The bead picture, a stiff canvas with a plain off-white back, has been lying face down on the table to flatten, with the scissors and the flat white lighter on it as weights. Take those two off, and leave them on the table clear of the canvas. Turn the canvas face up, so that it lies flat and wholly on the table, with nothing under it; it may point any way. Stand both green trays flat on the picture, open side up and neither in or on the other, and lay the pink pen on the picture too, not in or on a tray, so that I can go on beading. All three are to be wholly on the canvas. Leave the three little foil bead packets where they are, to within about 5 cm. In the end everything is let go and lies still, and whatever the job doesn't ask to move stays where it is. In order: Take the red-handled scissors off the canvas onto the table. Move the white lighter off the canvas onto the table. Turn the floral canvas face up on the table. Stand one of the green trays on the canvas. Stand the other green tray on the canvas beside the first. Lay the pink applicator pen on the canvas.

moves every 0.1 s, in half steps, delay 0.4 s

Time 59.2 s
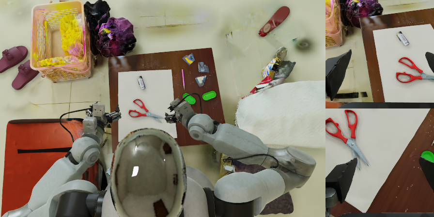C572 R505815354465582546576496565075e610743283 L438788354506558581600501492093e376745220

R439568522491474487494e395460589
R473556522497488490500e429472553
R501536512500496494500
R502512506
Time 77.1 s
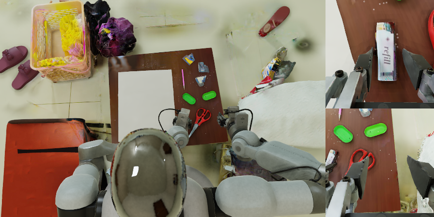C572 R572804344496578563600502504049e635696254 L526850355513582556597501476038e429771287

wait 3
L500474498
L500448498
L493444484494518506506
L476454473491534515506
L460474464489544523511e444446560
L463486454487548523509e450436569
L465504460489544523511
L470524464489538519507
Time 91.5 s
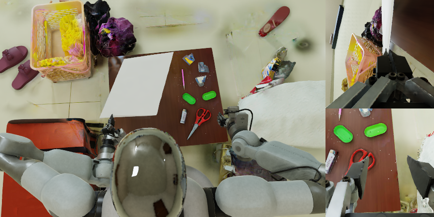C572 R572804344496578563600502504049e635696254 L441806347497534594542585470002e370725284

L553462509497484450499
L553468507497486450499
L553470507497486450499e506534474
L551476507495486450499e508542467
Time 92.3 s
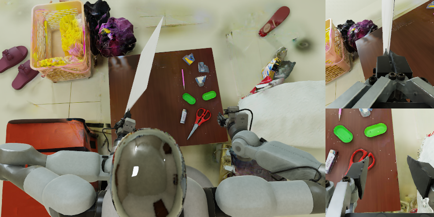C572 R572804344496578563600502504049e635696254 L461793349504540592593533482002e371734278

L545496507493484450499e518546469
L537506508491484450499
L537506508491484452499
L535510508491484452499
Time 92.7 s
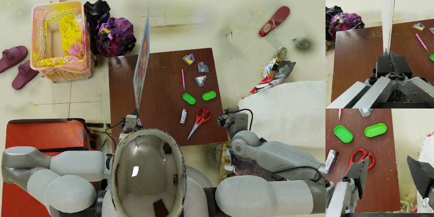C572 R572804344496578563600502504049e635696254 L471791350509542590600497492002e374740276

L537514508493484452499e524542468
L531520508491482452499e525546456
L530526506489482453499
L527526508491482454499
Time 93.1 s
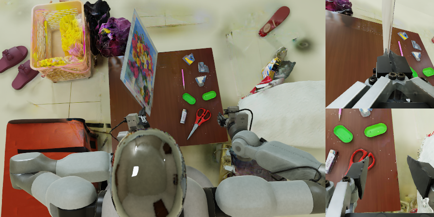C572 R572804344496578563600502504049e635696254 L480793351515544589590457506002e379749270

L526530506491482454499e532546438
L522532507489482453499e537550422
L516536505487480453499
L513530509489478455499
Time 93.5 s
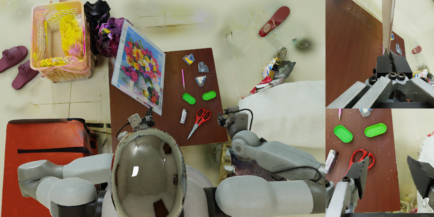C572 R572804344496578563600502504049e635696254 L486797352519544588572433518002e383756264

L516530505491480454499e551540419
L512526505491480454499e558540400
L504526502487478457499
L500522506490482467499
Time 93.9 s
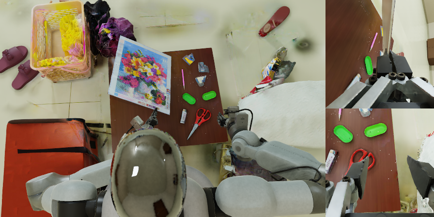C572 R572804344496578563600502504049e635696254 L493804352524544587538414533002e391765250

L502526504494488474499e556518428
L498530502497494488499e554514430
L494534498
L494518502
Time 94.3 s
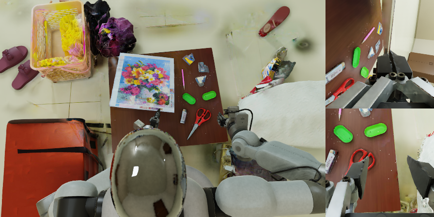C572 R572804344496578563600502504049e635696254 L496808352526542587509410542002e400770237

L498506502e511502487
Le509502489
hold
hold
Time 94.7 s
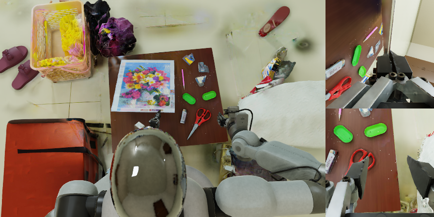C572 R572804344496578563600502504049e635696254 L496814352526542587500410544002e407773227

hold
L500516496496500500514
L499534490490500501510
L499548486484500501522e530506472
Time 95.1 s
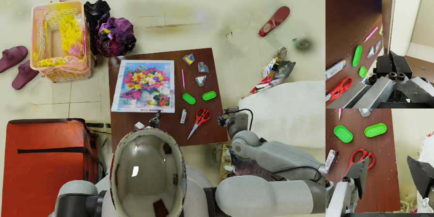C572 R572804344496578563600502504049e635696254 L496814352526542587500410544002e408773225

L501550486484500501515e532506472
L497552486486498499511
L497554488486500501500
L499556486486500501500
L499552490486500501500e527506486
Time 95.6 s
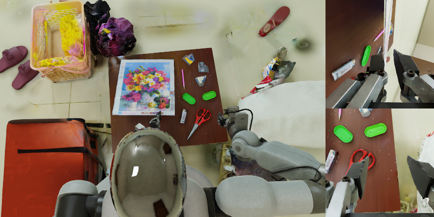C572 R572804344496578563600502504049e635696254 L496822350526550583500414551021e411774223

L499554492486500501500e531506486
L497556490488498499500
L497552490488498501500
L499544492490500501500
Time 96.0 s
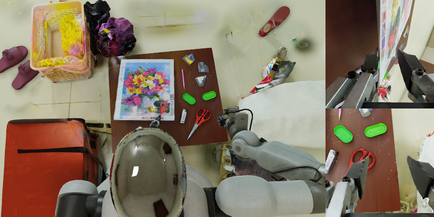C572 R572804344496578563600502504049e635696254 L496831347526557578501419558025e414774222

L500534498492500501500
L498532500492500501500
L500524496494500500500
L497518490
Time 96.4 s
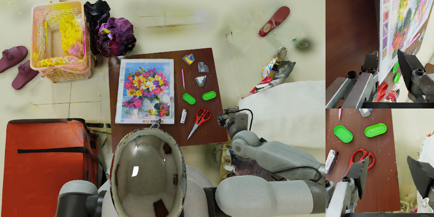C572 R572804344496578563600502504049e635696254 L496841345525563573500424565025e418775221

L494510476
L492506464
L486494465
L484484469
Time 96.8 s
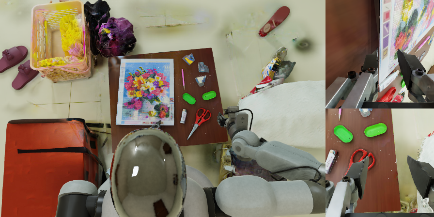C572 R572804344496578563600502504049e635696254 L495847344525566571501427568025e419776222

L477472481
L473464490
L482474499
L494488498
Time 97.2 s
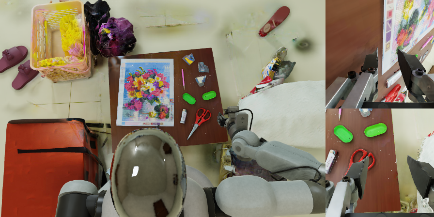C572 R572804344496578563600502504049e635696254 L493847338525567570501427569025e416774218

hold
hold
hold
hold
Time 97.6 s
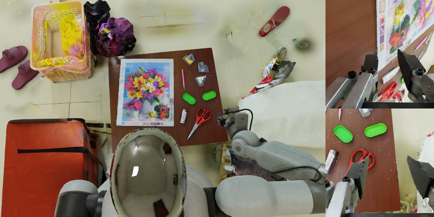C572 R572804344496578563600502504049e635696254 L489842336525566570501427568025e412771215

R483514515496490498500 L476480502501506508500
R466530530494478496500 L454460505501514516500
R443546556492464495505 L425426515508524528500
R432560570489454491505 L407404518512532535500e393444523
R425564583487450491507 L401406516515536541500e389430525
R427566583487452489505 L407418512513538541500
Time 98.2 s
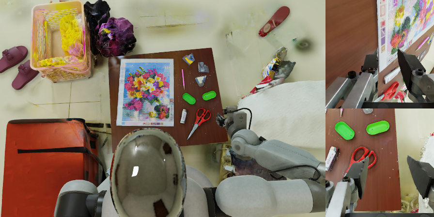C572 R568807346492579560599502511049e634699260 L484840335524569568508428569025e405767216

R429566585489452489507 L410430508511538543500
R427568583487450489505 L409430512513538543500
R437566578487454489506 L414434507513538541500
R441562578489458491500 L414438505511536541500
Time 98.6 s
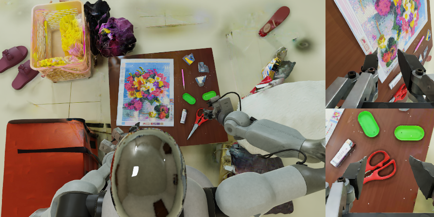C572 R553820359478586546589499545056e628706280 L464824337522571567544432558025e384754222

R469556554494474492500 L438454502508526532500
R492548533498490494500 L458468503507518522500
R505530512 L484488499503510510500
R500514500 L496496500
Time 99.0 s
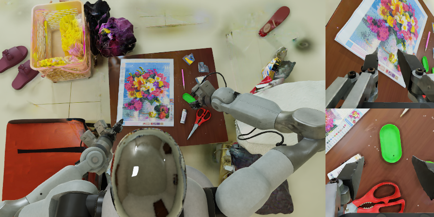C572 R538832372469590530570500571062e616712300 L447813339518571568573444539025e367736228

hold
hold
hold
R502524500
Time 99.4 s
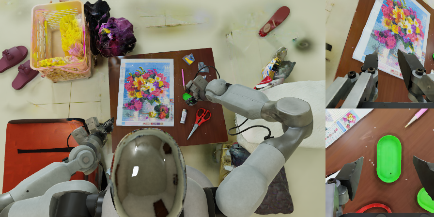C572 R535839378470592526564500576063e607715310 L439807340516571569584453529025e360721232

R502544500
R504548496
R504540498
R502520502500502500460
R502508500500502500460
R502500500500502500460
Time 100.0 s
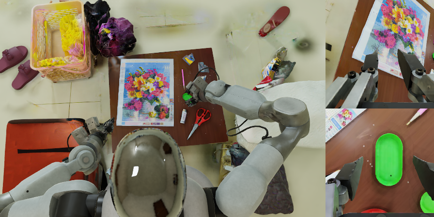C572 R535844378470592526564500577063e606717310 L439807339516571568584453529025e360721232

R500500500500500500463
R500500500500500500463
R500500500500500500463
hold
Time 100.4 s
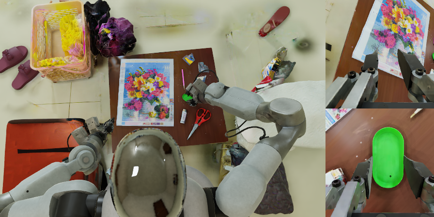C572 R536847378470592526565499576038e604719311 L439807339516571568584453529025e360721232

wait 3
R498474500
R498448498
R469438488
R438446472
R400470446
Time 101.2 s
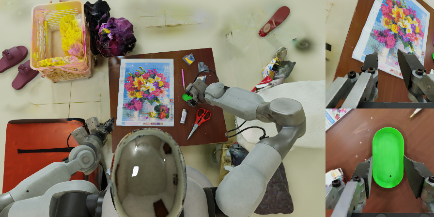C572 R536847378470592526565500576038e605718311 L439807340516571569584453529025e360721232

R386486439e468508526
R375496428e456516533
R381496427
R394506437
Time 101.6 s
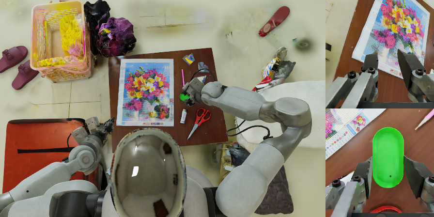C572 R527837374472592527566498575038e605716311 L439807340516571569584453529025e360721232

R406518442498496502490
R446538465e453520523
R475552484e461514520
R504546500
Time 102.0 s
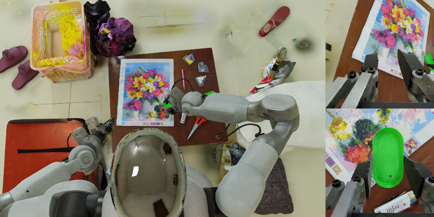C572 R504837361471592527565499576038e597720316 L439807340516571569584453529025e360721232

R504530502
R502514500500500498518
R500506498500500500518e494496506
R500500500500500500516
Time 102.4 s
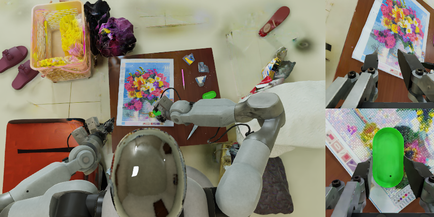C572 R497844356469592526564500577038e590724319 L439807340516571569584453529025e360721232

R502498502500500500506
hold
hold
hold
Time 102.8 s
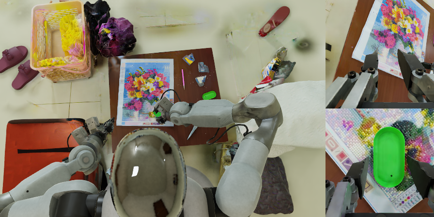C572 R497847356470592526564499577051e589725320 L439807340516571569584453529025e360721232

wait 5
R500474500
R500448500
R523434515500486498500
R546436523500474496500
R591464542501464490500e525406508
R609492545501454488500e513412509
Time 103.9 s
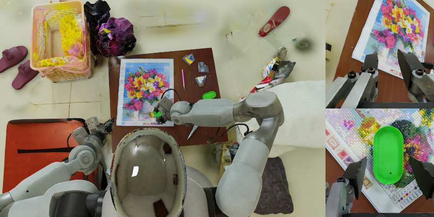C572 R497844356470592526564500576055e590722320 L439807340516571569584453529025e360721232

R632504558501450486505
R634504562501450486505
R634502564501452486505
R630504562501452486500
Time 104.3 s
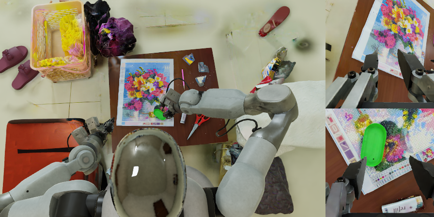C572 R507834360467593517545499589055e595708321 L439807340516571569584453529025e360721232

R630504562501450486500
R630502562501448486500
R620502559501456486500e486516507
R608502555503462488500e488526507
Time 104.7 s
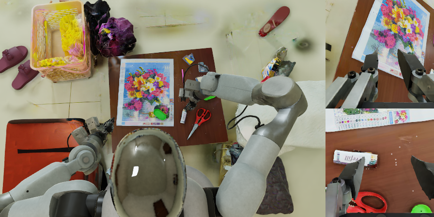C572 R531835371470595505509498600060e595698322 L439807340516571569584453529025e360721232

R566518534502476494500
R541532521502486496500
R516526505500494498500
R508512501
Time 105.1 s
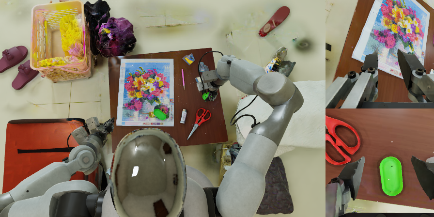C572 R556835382479598494469499595060e591698325 L439807340516571569584453529025e360721232

hold
hold
hold
hold
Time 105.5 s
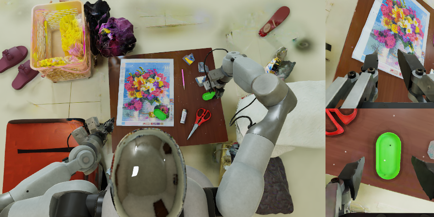C572 R561838385481598494464499593060e589702325 L439807340516571569584453529025e360721232

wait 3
R502522500
R502542500
R502546496
R500536500
R500516504500500500460
R498504502500500500460
R498498502500500500460
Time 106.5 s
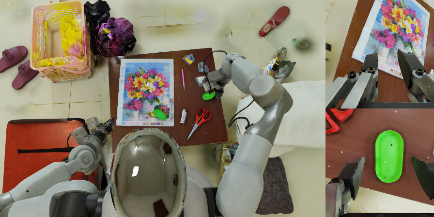C572 R561844385481598494464499593060e587706326 L439807340516571569584453529025e360721232

R498498502500500500463
R498498502500500500463
R500498502500500500463
hold
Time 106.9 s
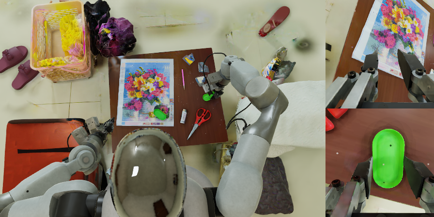C572 R561847385482598493464499593039e585709326 L439807340516571569584453529025e360721232

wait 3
R496470500
R494440500
R456440503502508502490
R418458497500512500490
R373480488498514502490
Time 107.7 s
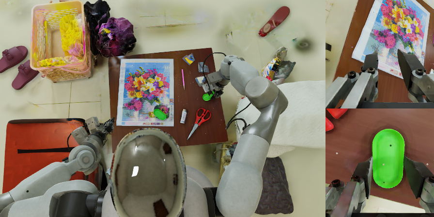C572 R561846384482598493464500593039e586707326 L439807340516571569584453529025e360721232

R353490493500516502490e467504516
R349496491500518502490e461518516
R347498490500518502490
R349500489500518502490
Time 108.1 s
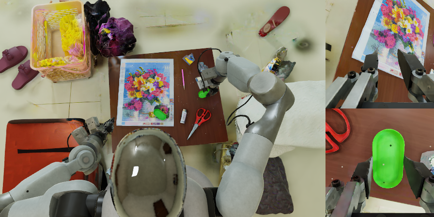C572 R551837385482598495471500596039e586701327 L439807340516571569584453529025e360721232

R349500491500518502490
R363506491498516502490
R375508494500514502490e436544508
R424536499502510500490e454554499
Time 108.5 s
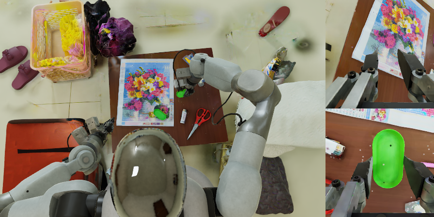C572 R523836384481598498485499599039e577704330 L439807340516571569584453529025e360721232

R460560499
R494556500
R502534504
R504514508500502500518
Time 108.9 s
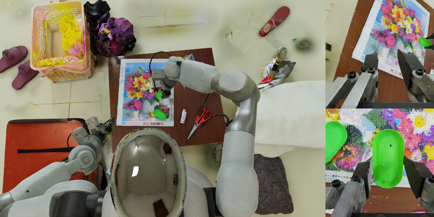C572 R497837382480598500496499600039e564710333 L439807340516571569584453529025e360721232

R504508504500502500518
R502502500500500500516
R500502498500500500506
hold
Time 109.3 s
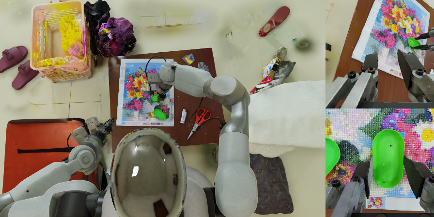C572 R494846382480598500497499600039e559717332 L439807340516571569584453529025e360721232

hold
hold
hold
hold
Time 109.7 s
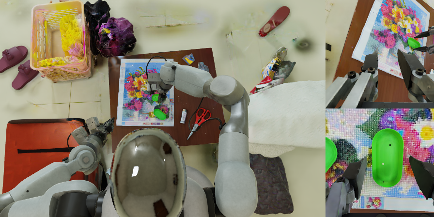C572 R494846382480598500498499600055e560716332 L439807340516571569584453529025e360721232

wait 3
R502470500
R502440502
R515430523504522504500
R528440534506544506500
R544470535504554506495
R538486538504554508495
R542500535504556508493
R542504533506558508495e543520479
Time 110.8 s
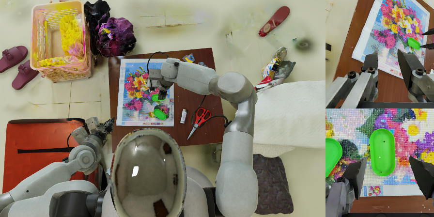C572 R497837385480598504509498600055e566713332 L439807340516571569584453529025e360721232

R540500536506558508494e533510484
R544500537506554506500
R547500539506556508494
R544502537504558508500
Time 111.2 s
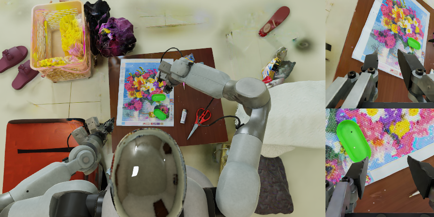C572 R506835392479596517549495587049e578717328 L439807340516571569584453529025e360721232

R542502537504558508494e509512491
R543500541506558508500e502502498
R553500545508554503495
R545500541506552506500
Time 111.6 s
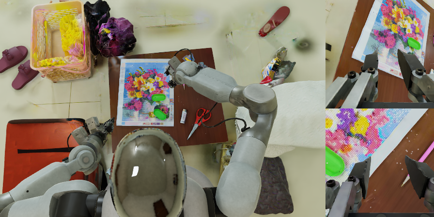C572 R517835399486594530583495555042e584722324 L439807340516571569584453529025e360721232

R532516528504538506500
R519526519504524504500
R508522507500512500500e486506505
R504508504e492496506
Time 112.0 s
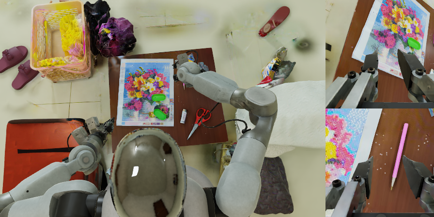C572 R525836406495592538598498518037e584725322 L439807340516571569584453529025e360721232

R503494508
R503494508
R502496506
R502496506
